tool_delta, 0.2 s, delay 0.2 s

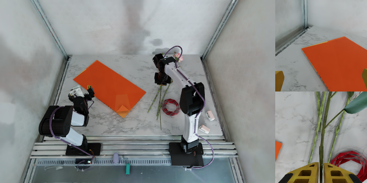R 168 841 557, 9 99 13, 98 -6 -19, 5. L -364 843 512, -31 16 94, 94 -13 33, 93. Camera 967, 1 86 51, 100 -1 0

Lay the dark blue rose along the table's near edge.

R482467489514506454495 L500500500
